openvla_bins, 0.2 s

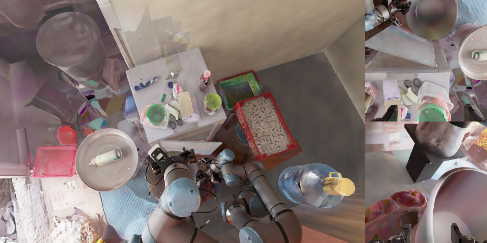R 120 388 1413, -44 65 62, -90 -32 -30, 57. L -40 118 794, -14 -20 97, -96 28 -8, 88. Camera 1705, 0 -26 -96

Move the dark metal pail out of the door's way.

124 134 133 128 128 128 167 128 128 128 128 128 128 255
